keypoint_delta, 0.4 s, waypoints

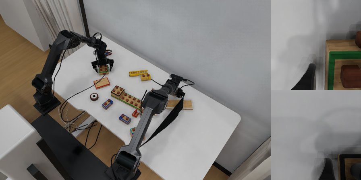R 248 1163 881, 23 86 45, 89 0 -46, 54. L -214 1164 1076, 0 100 0, 99 0 16, 85. Camera 1182, 0 79 61, 100 0 0

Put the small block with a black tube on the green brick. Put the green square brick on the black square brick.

R500499501546502474451502523 L500500500438500490562500510
